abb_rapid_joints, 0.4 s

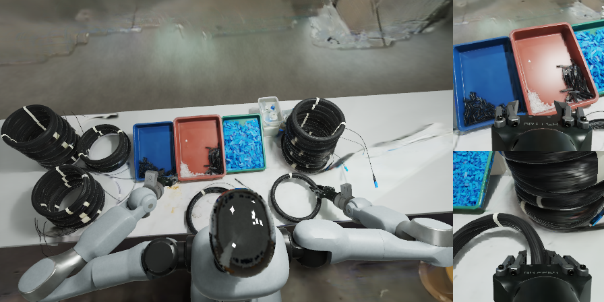R joints -17 -6 -76 101 83 10 -14, 346 -441 59, 64 32 -69, 25 -95 -21, 33. L joints 150 -12 -93 -140 -95 30 -31, 405 269 244, 68 -18 -71, -26 -96 -1, 65. Camera -117 31 1371, 48 -2 -88, -8 -100 -2
T_ROB_R: MoveAbsJ [-17.1,-6.4,-76.2,101.2,83.1,9.5,-13.8], vmax, fine, tool0;
T_ROB_R: g_MoveTo 32.5;
T_ROB_L: MoveAbsJ [150.0,-12.0,-92.7,-139.7,-95.3,29.8,-30.8], vmax, fine, tool0;
T_ROB_L: g_MoveTo 65.0;

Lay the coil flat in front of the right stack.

T_ROB_R: MoveAbsJ [-18.2,-3.2,-77.7,98.5,83.0,12.1,-12.2], vmax, fine, tool0;
T_ROB_R: g_MoveTo 0.0;
T_ROB_L: g_MoveTo 65.8;
